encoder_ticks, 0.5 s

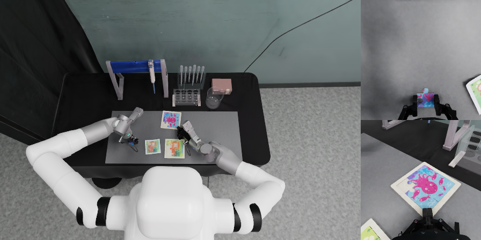R joints 29 42 -72 -98 49 8 -16, 441 -12 17, 66 59 -46, 67 -74 0, 0. L joints -84 54 111 -100 -131 51 46, 355 248 15, 0 0 -100, -33 -94 0, 28. Camera 19 -30 1186, 38 1 -93, 4 -100 1
2383,2527,1234,935,2607,2137,1869,0,1092,2657,3313,909,563,2626,2567,28

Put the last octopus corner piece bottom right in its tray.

2384,2527,1234,934,2608,2140,1870,0,1080,2556,3280,962,747,2773,2402,22
